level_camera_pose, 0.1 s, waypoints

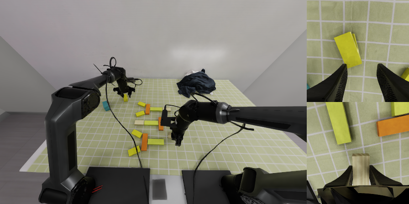R 114 457 184, -7 100 0, 20 2 98, 29. L -200 445 481, -5 98 20, 100 5 2, 44. Camera 504, 1 73 68, 100 -1 0
R529614296493600500520502598029 L450611370495598520600505502044

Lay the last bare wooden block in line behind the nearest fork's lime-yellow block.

R527614294493600501514500599001 L447610372493597521599504515044
